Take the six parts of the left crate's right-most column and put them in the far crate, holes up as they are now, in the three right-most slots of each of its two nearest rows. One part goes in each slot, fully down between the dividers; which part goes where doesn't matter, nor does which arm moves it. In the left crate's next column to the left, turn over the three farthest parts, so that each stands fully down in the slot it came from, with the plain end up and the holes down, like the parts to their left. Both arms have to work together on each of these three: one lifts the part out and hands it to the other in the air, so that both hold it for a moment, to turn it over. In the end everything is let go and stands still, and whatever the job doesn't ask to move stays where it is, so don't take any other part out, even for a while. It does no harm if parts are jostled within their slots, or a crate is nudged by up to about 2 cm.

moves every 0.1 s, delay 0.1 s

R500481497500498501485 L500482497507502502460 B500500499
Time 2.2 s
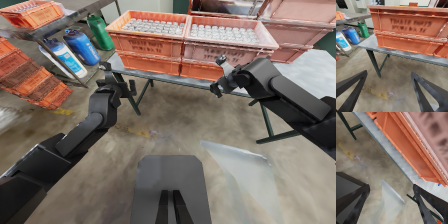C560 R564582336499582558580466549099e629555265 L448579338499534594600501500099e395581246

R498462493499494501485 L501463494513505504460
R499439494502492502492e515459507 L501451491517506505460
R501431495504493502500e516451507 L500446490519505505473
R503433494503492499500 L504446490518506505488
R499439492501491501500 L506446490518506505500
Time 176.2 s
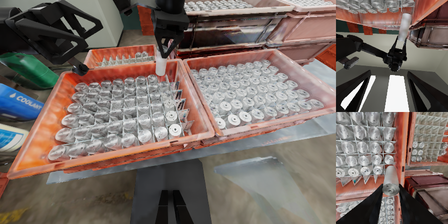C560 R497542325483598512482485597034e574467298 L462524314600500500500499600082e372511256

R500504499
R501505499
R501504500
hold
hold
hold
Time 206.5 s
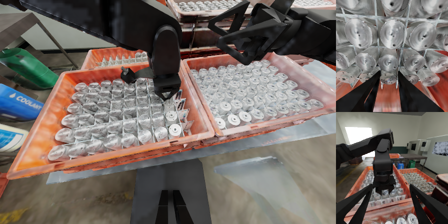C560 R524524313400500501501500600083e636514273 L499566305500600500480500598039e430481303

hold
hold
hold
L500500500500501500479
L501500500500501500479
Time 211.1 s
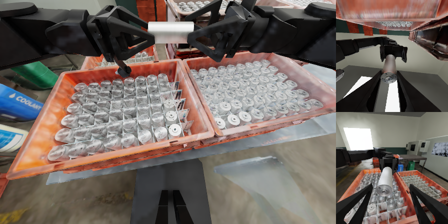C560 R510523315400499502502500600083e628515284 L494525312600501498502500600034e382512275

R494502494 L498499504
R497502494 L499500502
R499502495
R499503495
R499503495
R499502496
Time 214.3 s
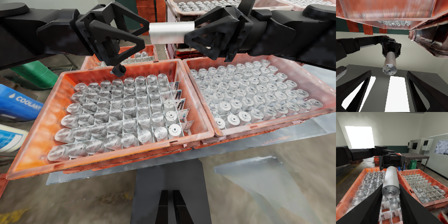C560 R509525313400501500500501600034e628515284 L489524312600499498502500600081e379512272

L468501504
R498501498502500494490 L468502505
R496503496503500488490 L466501503
R496501495503499489490 L468501505
R494505490502497486490 L468501506
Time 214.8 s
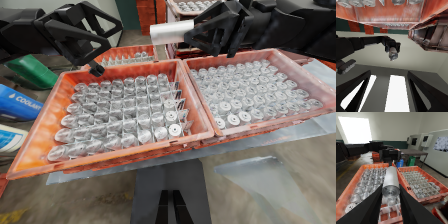C560 R509525314401511502502498600034e627512284 L472524313600499499501500600083e374512262

R492509489502497482490 L468502503
R489506488503497481490 L478502504
R487505485503496481490 L491501505
R488508485504495481490
R489508486503496481490 L502502499
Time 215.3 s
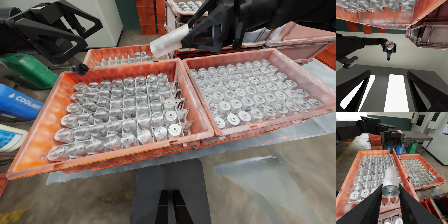C560 R508527312409542503500493600034e624502285 L462524314600499500500500600083e372512256

R489508488503496480490 L502502499
R489508487504496480490e478479514 L502502499
R489508488503496480490e475480514 L501501499
R489508487502496481490
R489505489504496481490
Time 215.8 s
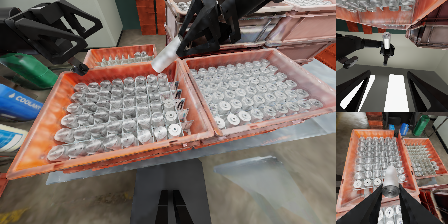C560 R506530308429570504495490599034e615491290 L462524314600499500500500600083e372512256

R491508490504497480490
R492510491503497480490
R492511491503497479490
R493511494503498479490
R493510495503498480490
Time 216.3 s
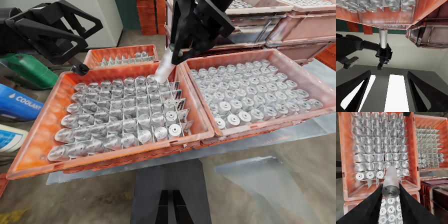C560 R504533304457590507488487598034e601478293 L462524314600499500500500600083e372512256

R494510499503499480490
R495511500504499480490e459482507
R495513501503499488490e472491506
R496513501500499496490
R500513502
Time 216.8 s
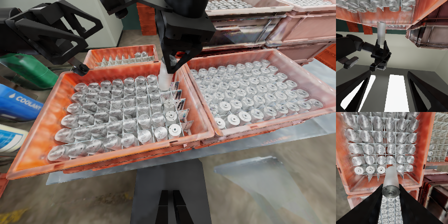C560 R502537302481598510482486597034e586469296 L462524314600499500500500600083e372512256

R499513502
R499514501
R500515499
R500517498e492503505
R499515497499498497490e491501504
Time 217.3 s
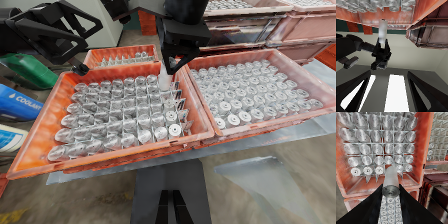C560 R502539304481597511484485598034e586470296 L462524314600499500500500600083e372512256

R500511497500498496490
R499508496
R499507497
R500507497
R499507498
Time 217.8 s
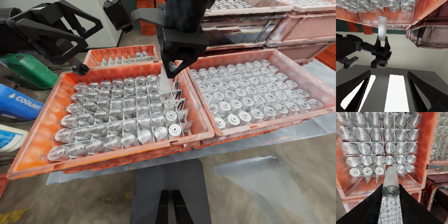C560 R502541304482598511484486598034e585469297 L462524314600499500500500600083e372512256

R499506497
R500504498
R501503499
R500502500
hold
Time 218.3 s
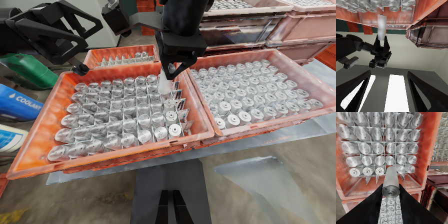C560 R501542303483598511482486597034e584469297 L462524314600499500500500600083e372512256

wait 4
R502501501
R503501502
R504502502
R504502502
R503504502
R503506501
R503505500
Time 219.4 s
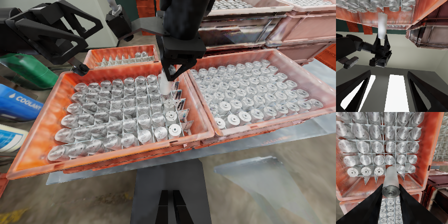C560 R502544304484598511482486597034e584470298 L462524314600499500500500600083e372512256

R503506500
R502506501
R502506500
R502505500
R502506500
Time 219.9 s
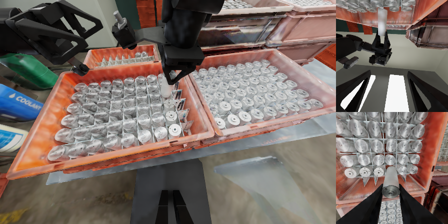C560 R502547304484598511482486597034e583472299 L462524314600499500500500600083e372512256

R502505500
R502506499
R501506500
R501506499
R502504498
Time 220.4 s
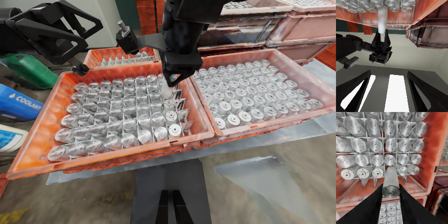C560 R503549304484598511482486597034e583473300 L462524314600499500500500600083e372512256

R503503497
R504503497
R505504497
R505504498
R505504498
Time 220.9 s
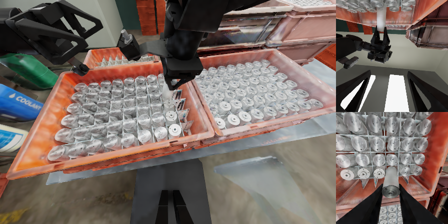C560 R503551303484598511481486597034e583474300 L462524314600499500500500600083e372512256

R504505499
R502506500498501499490
R500506502497501498490
R498507503496501497490
R496508503496500496490
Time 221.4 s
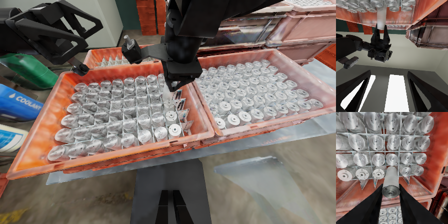C560 R503553303485598511482486597034e583475301 L462524314600499500500500600083e372512256

R497505502497500498490
R497505501497501498490
R498506502496501497490
R497506501496501497490
R497507501496501497490
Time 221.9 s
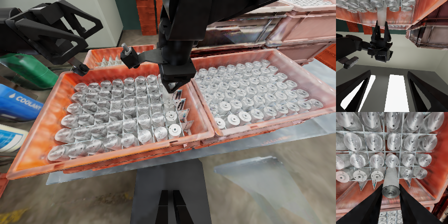C560 R502556304490599507481491598034e578476303 L462524314600499500500500600083e372512256

R497507501496501497490
R497507501496501497490
R498507501497501497490
R498507501497501497490
R498506501497501498490
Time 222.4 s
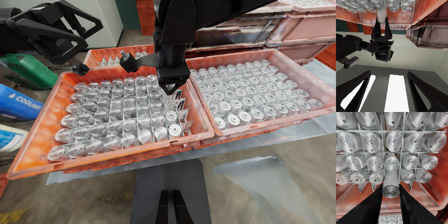C560 R501559304496600503481496598034e575477305 L462524314600499500500500600083e372512256

R498507501497501499490
R499507501
R500506500
R500506500
R500507500
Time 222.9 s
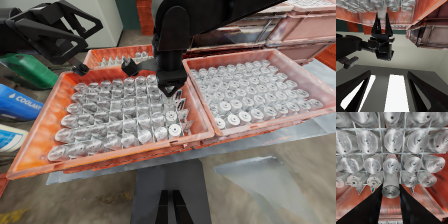C560 R501561305498600501482499598034e573479306 L462524314600499500500500600083e372512256

R500507499e496500501
R499507500e495501501
R500507500
R499505501
R499507501
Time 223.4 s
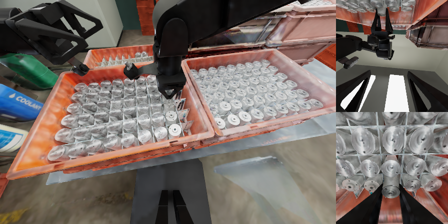C560 R501565305498600500482500598034e572480307 L462524314600499500500500600083e372512256

R499507501
R500507500
R500504501
hold
hold
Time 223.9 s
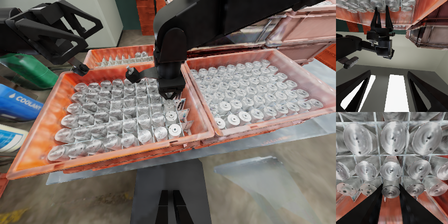C560 R501567305498600500482500598034e571482307 L462524314600499500500500600083e372512256

hold
R499500501500500500514
R499500500500500500505
R499498500
R500497500
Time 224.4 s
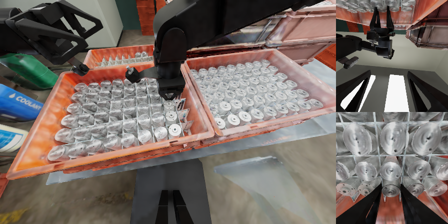C560 R501567305498600500481500598040e571481307 L462524314600499500500500600083e372512256

R500482501
R500467501
R501448503
R504438506503501502500
R507441510503502503500
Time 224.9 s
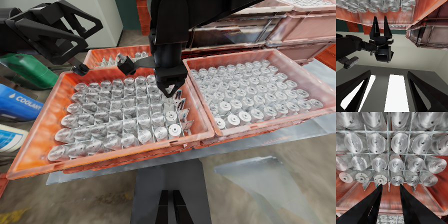C560 R501556302500600497479503598038e572476304 L462524314600499500500500600083e372512256

R508446511502503503500
R505467508502503502500e511479482
R502483508503503502500e505486488
R504494505
R503497503
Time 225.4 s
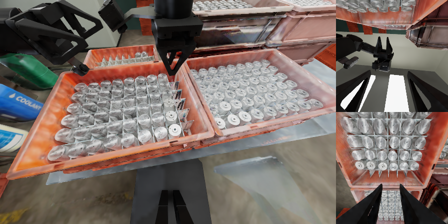C560 R503540304498600500479500598038e577466297 L462524314600499500500500600083e372512256

R503497503
R503497503
R503497503
R502497503
R501497502
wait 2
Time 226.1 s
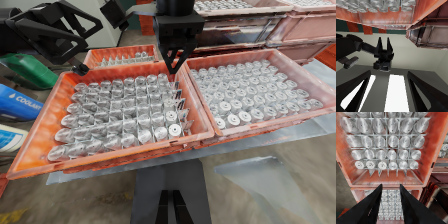C560 R503539305498600500481500598038e578466296 L462524314600499500500500600083e372512256

hold
hold
hold
hold
hold
